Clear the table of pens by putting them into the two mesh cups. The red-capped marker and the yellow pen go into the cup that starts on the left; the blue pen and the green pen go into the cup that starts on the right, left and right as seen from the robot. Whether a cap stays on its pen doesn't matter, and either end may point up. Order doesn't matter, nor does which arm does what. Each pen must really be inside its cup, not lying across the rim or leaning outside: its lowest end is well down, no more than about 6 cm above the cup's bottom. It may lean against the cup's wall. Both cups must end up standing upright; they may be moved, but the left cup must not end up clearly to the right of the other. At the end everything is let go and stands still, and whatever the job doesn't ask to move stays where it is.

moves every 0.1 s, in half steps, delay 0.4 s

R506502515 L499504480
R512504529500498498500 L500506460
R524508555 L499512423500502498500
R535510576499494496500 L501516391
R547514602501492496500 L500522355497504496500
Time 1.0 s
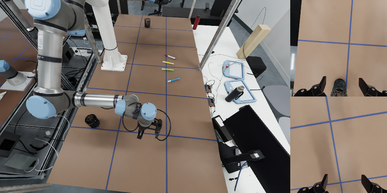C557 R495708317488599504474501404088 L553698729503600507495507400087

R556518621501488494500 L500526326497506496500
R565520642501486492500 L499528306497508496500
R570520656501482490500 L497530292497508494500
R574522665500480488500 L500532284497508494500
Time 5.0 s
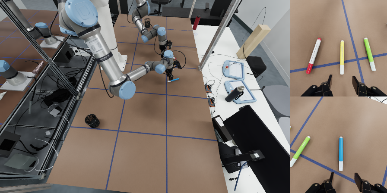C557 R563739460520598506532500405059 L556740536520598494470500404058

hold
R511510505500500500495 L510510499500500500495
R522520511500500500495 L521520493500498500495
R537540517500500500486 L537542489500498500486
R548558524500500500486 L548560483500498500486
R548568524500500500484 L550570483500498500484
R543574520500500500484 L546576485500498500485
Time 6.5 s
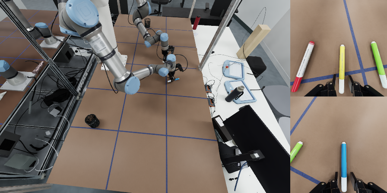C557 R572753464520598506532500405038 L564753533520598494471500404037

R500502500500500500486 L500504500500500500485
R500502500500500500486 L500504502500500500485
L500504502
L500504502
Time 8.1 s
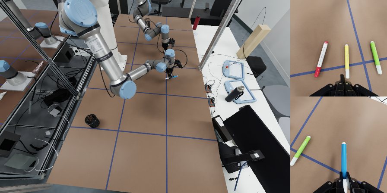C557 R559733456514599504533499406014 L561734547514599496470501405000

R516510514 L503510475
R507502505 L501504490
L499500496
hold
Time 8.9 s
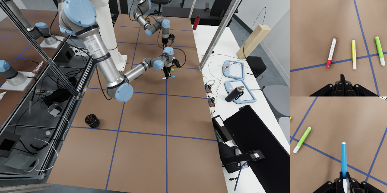C557 R555730453512599502534498406014 L560730552511599498469501405000

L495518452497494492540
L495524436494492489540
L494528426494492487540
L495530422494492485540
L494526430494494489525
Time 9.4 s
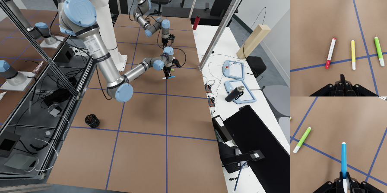C557 R555730453512599502534498406014 L559731550512599497470501405015

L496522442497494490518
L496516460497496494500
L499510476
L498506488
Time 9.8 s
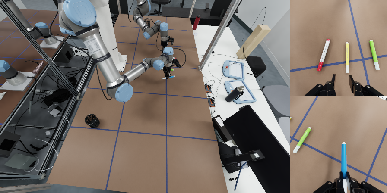C557 R555730453511599502534498406014 L559734541518598496473500404054

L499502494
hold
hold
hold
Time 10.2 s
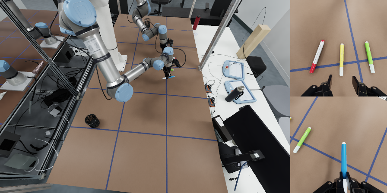C557 R555730453511599502534498406014 L558736537520598495475500403058

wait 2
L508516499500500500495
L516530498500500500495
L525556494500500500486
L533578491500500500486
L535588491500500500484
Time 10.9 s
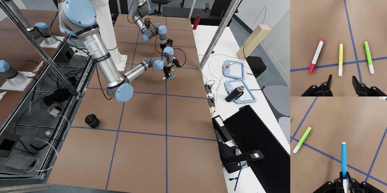C557 R555730453512599502534498406014 L558736536520598495475500403058

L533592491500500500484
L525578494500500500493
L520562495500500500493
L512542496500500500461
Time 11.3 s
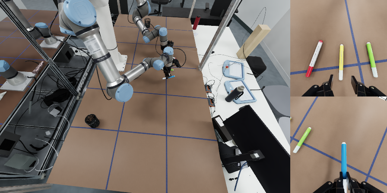C557 R555730453512599502534498406014 L561743536520598495475500403045

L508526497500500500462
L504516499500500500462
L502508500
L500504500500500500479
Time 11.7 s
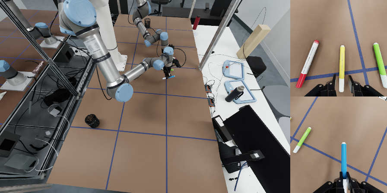C557 R555730453512599502534498406014 L564752535520598495475500403037

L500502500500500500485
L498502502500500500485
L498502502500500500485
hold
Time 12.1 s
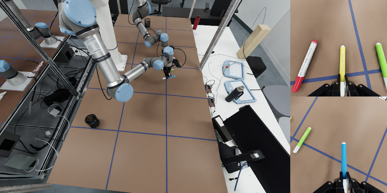C557 R555730453512599502534498406014 L565754535520598495475500403014

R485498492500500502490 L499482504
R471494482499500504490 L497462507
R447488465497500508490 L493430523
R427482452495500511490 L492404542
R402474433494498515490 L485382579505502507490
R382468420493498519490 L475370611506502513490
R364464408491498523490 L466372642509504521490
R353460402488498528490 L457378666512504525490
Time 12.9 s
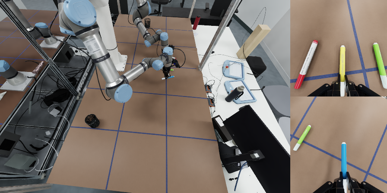C557 R551729451509600502534499406014 L564749535520598494475500403014

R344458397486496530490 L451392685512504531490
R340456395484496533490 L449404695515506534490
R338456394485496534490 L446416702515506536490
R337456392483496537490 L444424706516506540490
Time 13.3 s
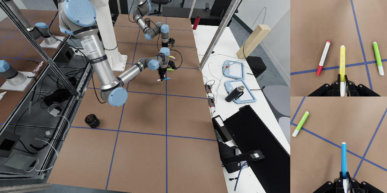C557 R536725441501600499535498406014 L561734548514599497473501404014

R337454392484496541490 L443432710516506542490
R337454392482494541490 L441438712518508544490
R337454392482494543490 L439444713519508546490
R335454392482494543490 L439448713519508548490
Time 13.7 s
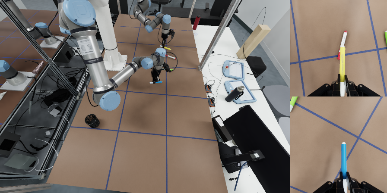C557 R517720428487599492537497407014 L555723571500600503471503404014

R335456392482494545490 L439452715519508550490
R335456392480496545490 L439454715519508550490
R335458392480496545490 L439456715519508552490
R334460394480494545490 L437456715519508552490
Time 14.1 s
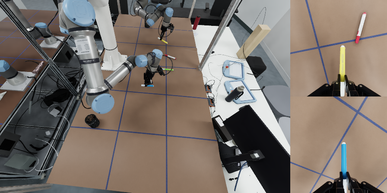C557 R498715415471594484539497408014 L548716597481598512466505406014

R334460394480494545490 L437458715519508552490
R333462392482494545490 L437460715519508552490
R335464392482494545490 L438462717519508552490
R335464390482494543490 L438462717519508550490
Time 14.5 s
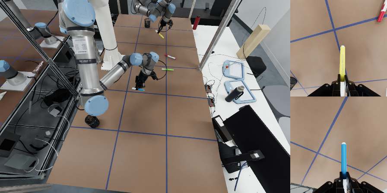C557 R478710402455586476542497409014 L541711622462590521462505408014

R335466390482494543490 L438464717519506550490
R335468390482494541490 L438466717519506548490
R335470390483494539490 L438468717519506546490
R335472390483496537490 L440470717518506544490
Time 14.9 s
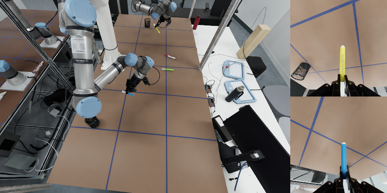C557 R458706389440574469544498410014 L533707648445578530457504410014

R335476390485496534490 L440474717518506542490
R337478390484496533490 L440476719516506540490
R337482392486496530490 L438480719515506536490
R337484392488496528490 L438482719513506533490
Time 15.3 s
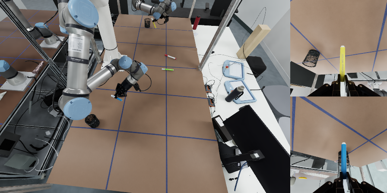C557 R439702376430560462547499412014 L526703674432563537454503411014

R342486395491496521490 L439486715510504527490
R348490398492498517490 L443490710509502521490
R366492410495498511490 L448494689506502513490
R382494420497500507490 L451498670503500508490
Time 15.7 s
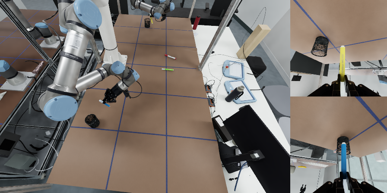C557 R419700363423548458548500412014 L519701700424549543451501413014

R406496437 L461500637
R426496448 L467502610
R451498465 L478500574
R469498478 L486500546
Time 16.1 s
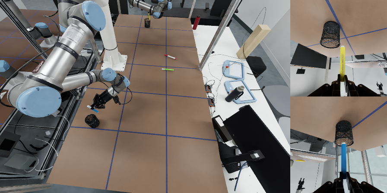C557 R402700351421542456549501413014 L513700723421541546450500414014

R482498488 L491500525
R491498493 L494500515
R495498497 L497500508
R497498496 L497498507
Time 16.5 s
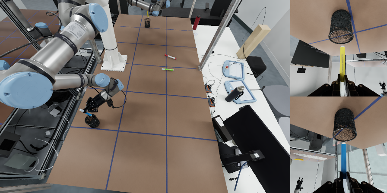C557 R393700346420541456549501413014 L510700735421541546450500414014

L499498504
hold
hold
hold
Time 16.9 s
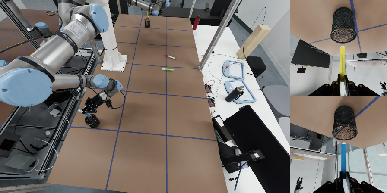C557 R392699345420541456549501413014 L509700737421541546450500414014

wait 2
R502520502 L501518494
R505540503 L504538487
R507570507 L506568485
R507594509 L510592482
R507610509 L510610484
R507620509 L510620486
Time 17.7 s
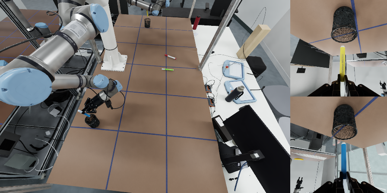C557 R392700344420541456549500413014 L509701737421541546450500413014

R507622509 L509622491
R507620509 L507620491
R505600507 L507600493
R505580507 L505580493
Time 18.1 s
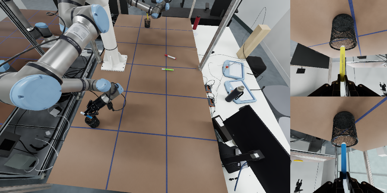C557 R393711345420541456549500413014 L510712736421541546450500413014

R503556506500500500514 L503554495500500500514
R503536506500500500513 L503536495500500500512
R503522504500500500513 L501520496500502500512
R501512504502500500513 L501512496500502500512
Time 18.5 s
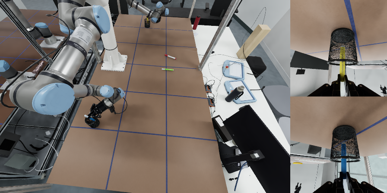C557 R394724346420541456549500413014 L511725735421541546450500413014

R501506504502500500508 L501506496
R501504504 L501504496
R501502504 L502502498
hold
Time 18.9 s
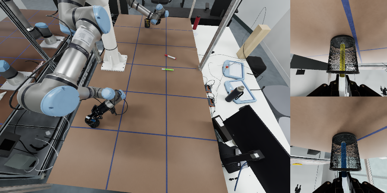C557 R394728346420541456549500413027 L511729735421541546450500413026

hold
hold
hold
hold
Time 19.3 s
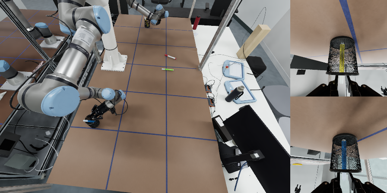C557 R394729346420541456549501413027 L511729735421541546449500414026

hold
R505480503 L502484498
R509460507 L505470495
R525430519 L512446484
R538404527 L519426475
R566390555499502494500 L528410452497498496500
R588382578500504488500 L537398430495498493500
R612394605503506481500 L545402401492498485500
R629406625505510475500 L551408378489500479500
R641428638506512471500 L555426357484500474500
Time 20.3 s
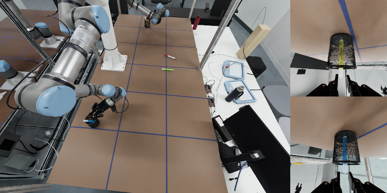C557 R397720349420541456549501413027 L513723732421541546449500414026

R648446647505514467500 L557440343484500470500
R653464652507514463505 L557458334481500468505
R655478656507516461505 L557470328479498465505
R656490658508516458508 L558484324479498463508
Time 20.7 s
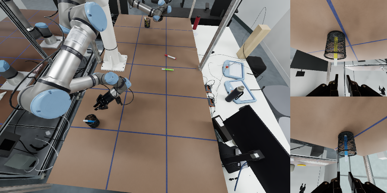C557 R411709363423548459546498411027 L518711720424547544450500414026

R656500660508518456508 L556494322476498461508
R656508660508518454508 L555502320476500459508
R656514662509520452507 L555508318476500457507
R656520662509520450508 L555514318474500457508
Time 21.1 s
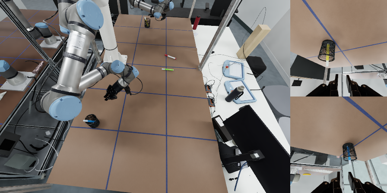C557 R429705382429561465540494408031 L525707701431560540450500413031

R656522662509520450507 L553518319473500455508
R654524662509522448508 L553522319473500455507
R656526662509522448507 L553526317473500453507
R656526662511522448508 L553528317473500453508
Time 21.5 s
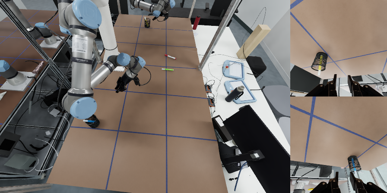C557 R448706401439575473531491405038 L532707679443575533450501413038

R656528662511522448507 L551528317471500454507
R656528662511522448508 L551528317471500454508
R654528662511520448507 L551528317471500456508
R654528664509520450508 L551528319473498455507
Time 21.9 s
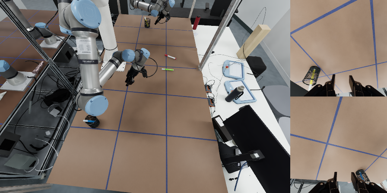C557 R469710423457588482519489402046 L540711655461589524450501413045

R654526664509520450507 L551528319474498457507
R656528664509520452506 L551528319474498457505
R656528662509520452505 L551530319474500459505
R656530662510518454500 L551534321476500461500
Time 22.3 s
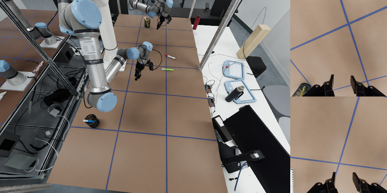C557 R485713440474596488510490401052 L545714637477596514451501413053

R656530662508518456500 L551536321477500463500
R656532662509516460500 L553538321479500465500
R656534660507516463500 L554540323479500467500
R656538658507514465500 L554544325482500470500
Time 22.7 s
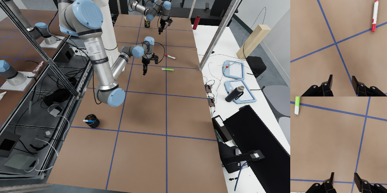C557 R504716460493599493500493400058 L552718615494600504451501413057

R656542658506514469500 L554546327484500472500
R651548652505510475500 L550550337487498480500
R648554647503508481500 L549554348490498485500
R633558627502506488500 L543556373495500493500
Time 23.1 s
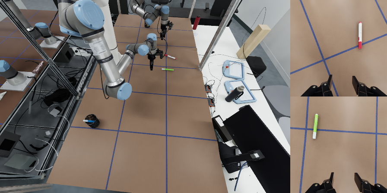C557 R523720479509600496492497400058 L559722594509600496451501413058

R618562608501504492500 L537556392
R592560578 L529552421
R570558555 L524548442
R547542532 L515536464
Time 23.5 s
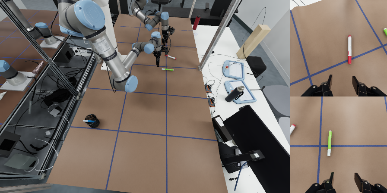C557 R541726497519598497488500401058 L565729575517598491451500413058

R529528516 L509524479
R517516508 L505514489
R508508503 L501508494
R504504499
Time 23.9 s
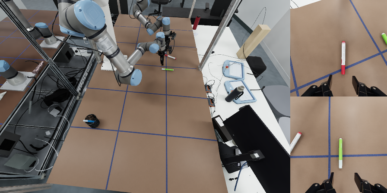C557 R551734507520598498487500401058 L569735566518598490451500413058

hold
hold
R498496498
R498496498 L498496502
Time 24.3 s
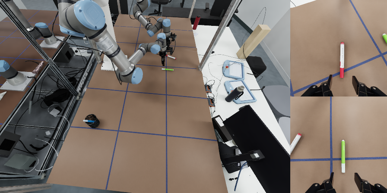C557 R553736508520598497487500401058 L569737564518598490451500413058

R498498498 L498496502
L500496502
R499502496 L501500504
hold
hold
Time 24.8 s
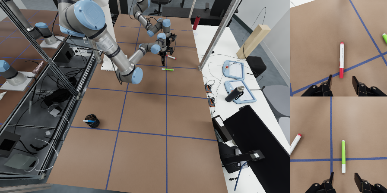C557 R553735508521598497487500401058 L569736564518598490451500413058

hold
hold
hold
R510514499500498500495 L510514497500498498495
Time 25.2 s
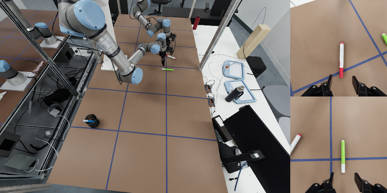C557 R553736508521598497487500401058 L569736564517598490451500413058

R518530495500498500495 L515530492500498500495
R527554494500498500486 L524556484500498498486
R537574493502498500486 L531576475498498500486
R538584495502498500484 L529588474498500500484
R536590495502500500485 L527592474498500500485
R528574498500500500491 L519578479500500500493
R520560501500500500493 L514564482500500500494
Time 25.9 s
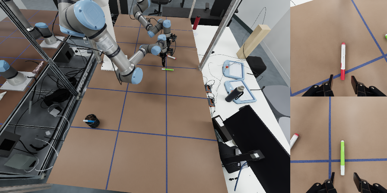C557 R555740507520598497487500401053 L572741564518598491452501412053

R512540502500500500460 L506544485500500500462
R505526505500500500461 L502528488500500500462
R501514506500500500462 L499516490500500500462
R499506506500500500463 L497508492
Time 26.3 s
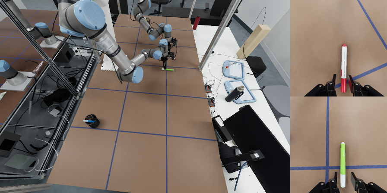C557 R560750505520598498487500401038 L575751562518598490452500412037

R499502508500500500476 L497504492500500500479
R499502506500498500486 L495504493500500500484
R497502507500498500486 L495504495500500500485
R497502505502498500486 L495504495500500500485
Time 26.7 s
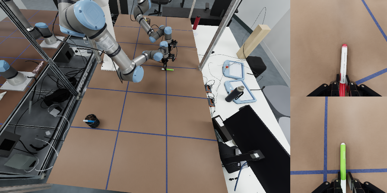C557 R561753505520598497487500401014 L576754562518598491452500412015

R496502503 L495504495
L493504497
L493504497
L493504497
